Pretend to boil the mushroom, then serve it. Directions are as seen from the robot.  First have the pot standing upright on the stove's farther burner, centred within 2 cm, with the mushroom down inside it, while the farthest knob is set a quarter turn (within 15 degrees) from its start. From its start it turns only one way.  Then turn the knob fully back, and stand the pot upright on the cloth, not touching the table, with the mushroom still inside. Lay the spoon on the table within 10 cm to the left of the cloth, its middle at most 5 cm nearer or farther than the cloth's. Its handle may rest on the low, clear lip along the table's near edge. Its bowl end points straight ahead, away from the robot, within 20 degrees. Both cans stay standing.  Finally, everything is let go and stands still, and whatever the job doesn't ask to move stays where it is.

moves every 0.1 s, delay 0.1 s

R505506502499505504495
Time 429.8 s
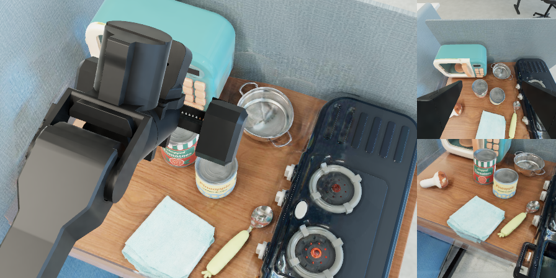C561 R491642341530565570592500461087

R509513505498510508495
R516523508497519514490
R521529510496525517492
R524534512496528520488
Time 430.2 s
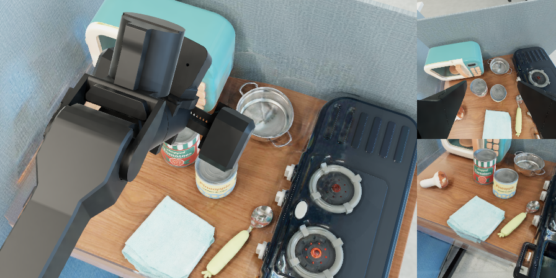C561 R496648343533572561582509444072

R525535513496529521491
R525536513496530521486
R524535513496530522493
R525535512496530522486
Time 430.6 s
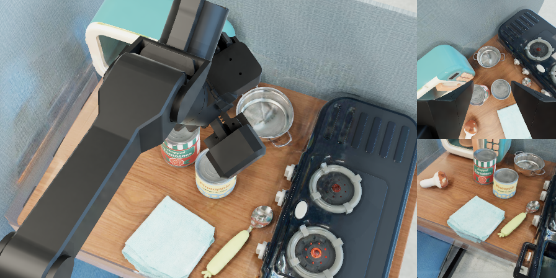C561 R506663348533585540547522414050

R524535512495530521492
R523535513495529521486
R523537514496529522494
R519543518496528521492
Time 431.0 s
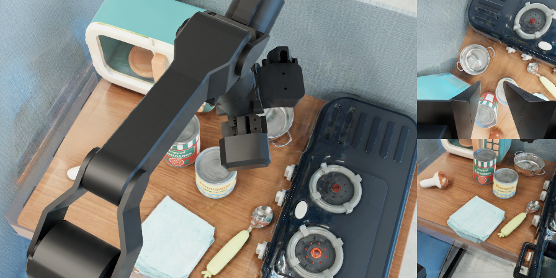C561 R515677352521596520500520402029

R515549521496527519500
R507541518497519513500
R502530514499512508500
R500514508500505504500
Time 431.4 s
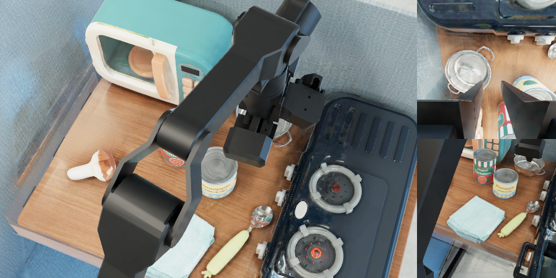C561 R520695359504599510465510407024

R499505504
hold
hold
hold
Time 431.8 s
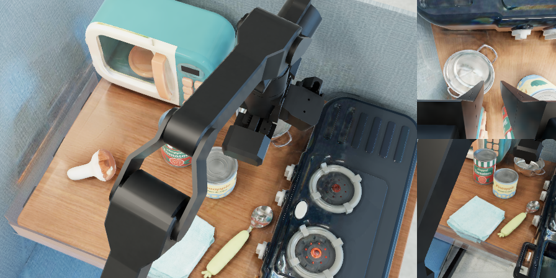C561 R520697360503600509461510408023

R497509501
R496518501501499499500
R498525502
R501527504
R501520504
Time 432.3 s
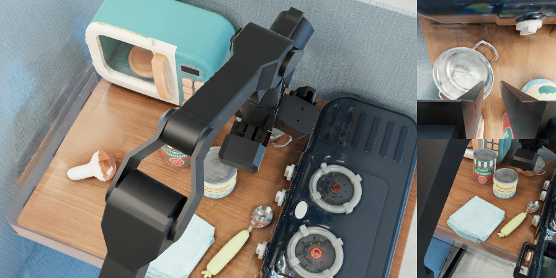C561 R519705361503599510462511408023

R501514502
R500506500501500500477
R499503500501500500477
R500501501500500500492
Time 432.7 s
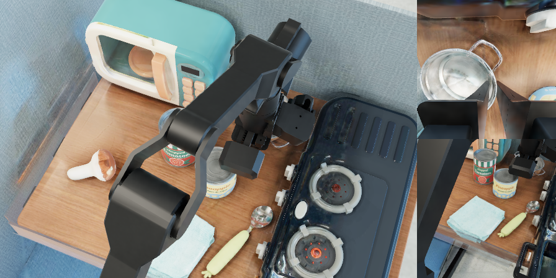C561 R519710361503599511462511408007

hold
hold
hold
hold
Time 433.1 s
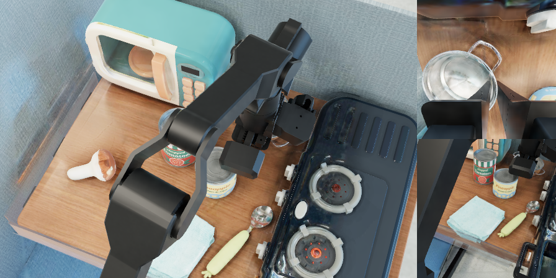C561 R519710361503599511462511408005

R500493498
R500485498
R500469492
R500455486
R507452471
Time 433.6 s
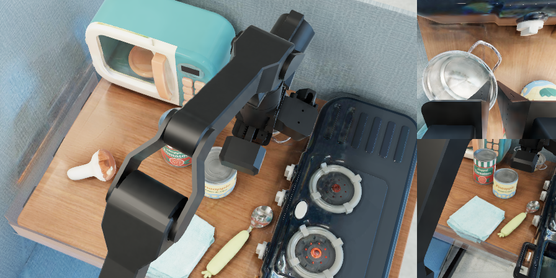C561 R519702360503599511463511408005

R513456460
R523475449
R529491444
R539500446
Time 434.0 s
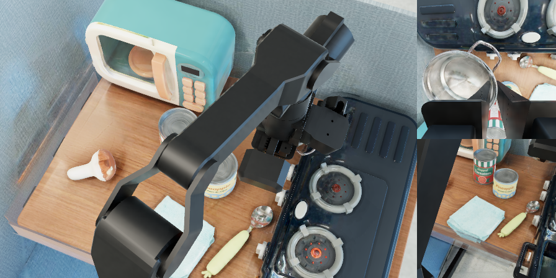C561 R526687343503599511462511408005

R544502451
R536509465
R527519476
R512520491
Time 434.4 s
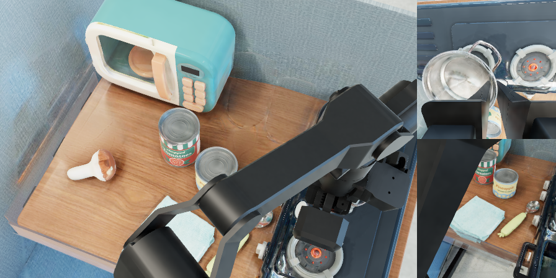C561 R542690326502599512462512408005

R504516498
R500508501501500500518
R500503501500500500518
R500500500500501501516
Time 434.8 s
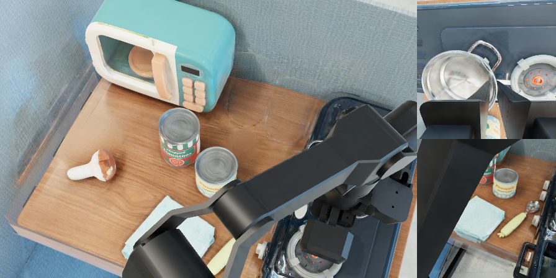C561 R544695324502599512463512408016

hold
hold
hold
hold
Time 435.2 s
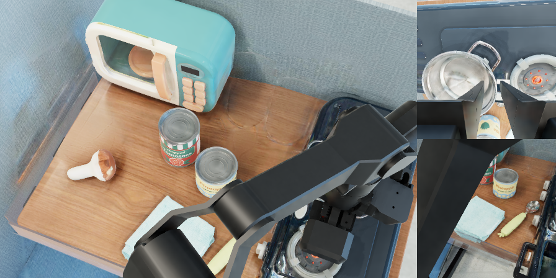C561 R544695324501599512462512408022

R499491498
R499481496
R491474499500497500500
R483472503500495501500
R462482510500491503500
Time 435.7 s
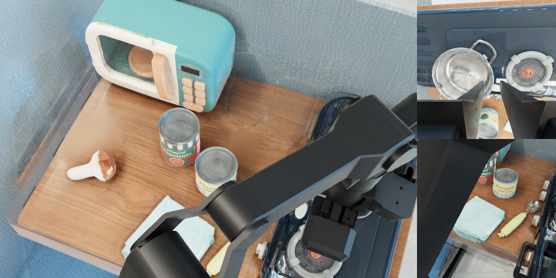C561 R542688324500599512463511408022

R446491515500489504500
R437498518500488504508
R437499518500489504508
R437499517500489504508
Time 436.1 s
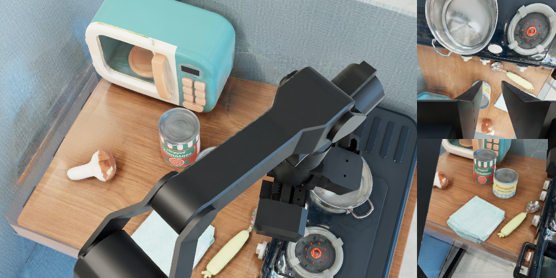C561 R521684329494599511478510403029

R437499517500489504500
R437499517500489504507
R436500518500489503505
R437500517500489503507
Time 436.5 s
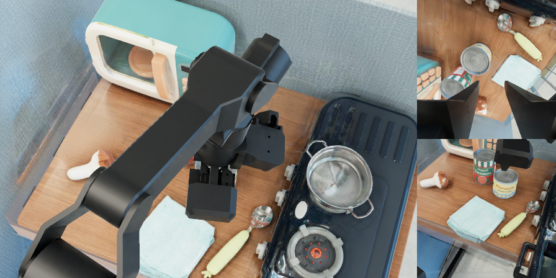C561 R496683335487599509492508401037

R437499517500489504505
R438501517500489504507
R437505517500489504500
R445519515500491503500
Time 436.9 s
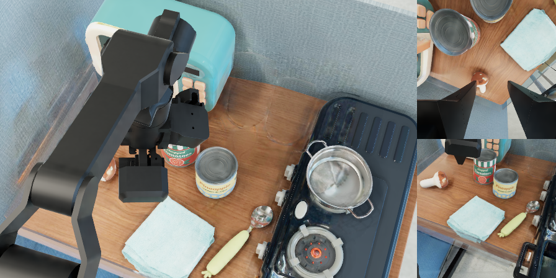C561 R470684341482598506508508401046

R452531513500493503500
R468532509500496502500
R479524506
R491512502
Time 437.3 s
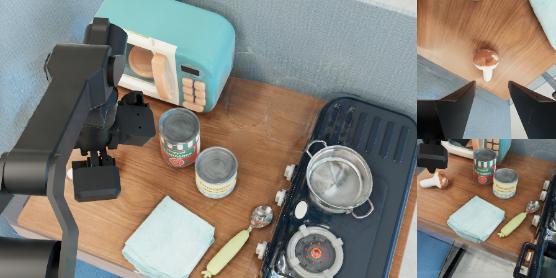C561 R453694345478598505516508402047

R498504500
hold
hold
hold
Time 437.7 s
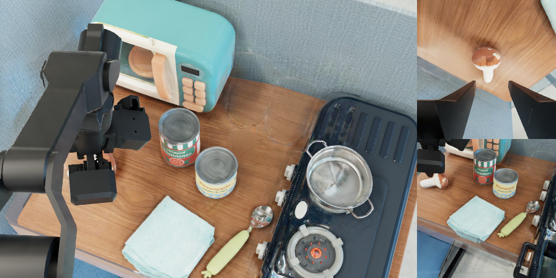C561 R452696345478598505516508402047

hold
R496508502502504498496
R491517503504508497500
R491526504503506497500
R493530505
R495525503
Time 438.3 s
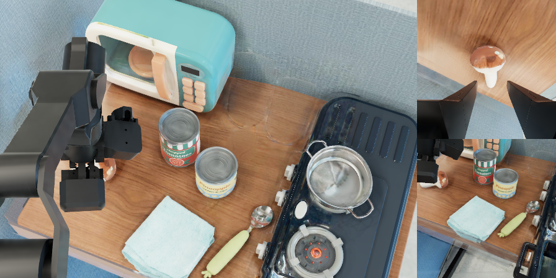C561 R449704346483598510509512401043

R497517502
R499507502500501500460
R500503500500501500460
R500500500500500500474
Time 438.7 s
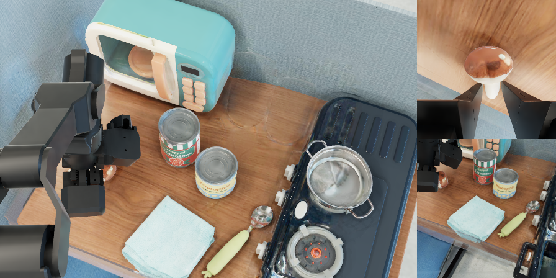C561 R448709347483598510510512401019

R501500500500500500489
R500500500500500500490
R500501499500500500490
hold
hold
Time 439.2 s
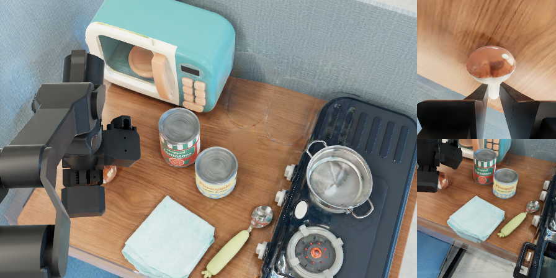C561 R448710347483598510509512401011

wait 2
R500492500
R501486499
R503473499
R505464499500501500490
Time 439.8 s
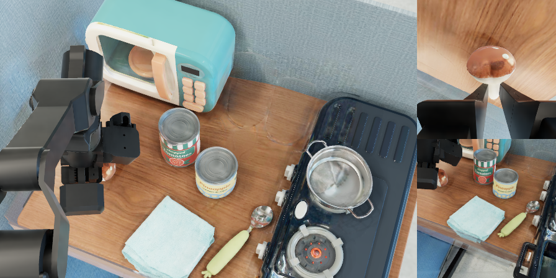C561 R449706347483598510509512401011

R511451499500502499490
R517444497500502498490
R534456494500503497490
R550473491500504496490
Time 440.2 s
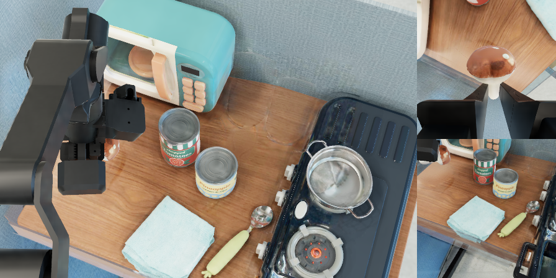C561 R454687347484598510507512401011

R560489490500505496490
R562496490500505496490
R563500490500505496490
R562501490500505496490
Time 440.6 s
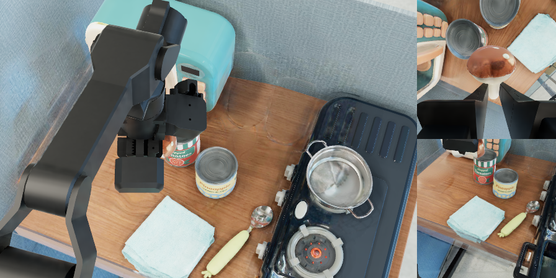C561 R478682344490599512500512401011

R562499489501505495490
R563500489500505495490
R563500490500504496490
R563501490500504496490
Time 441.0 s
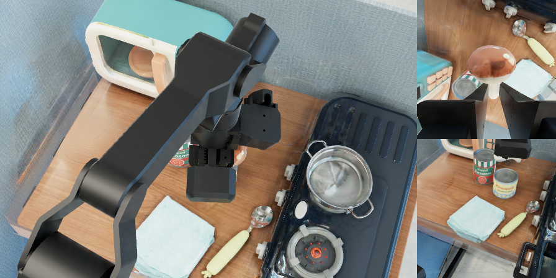C561 R503682341496599513494513401011

R562500490501505496490
R562500490501505496490
R560500490500505496490
R558500490500504496490
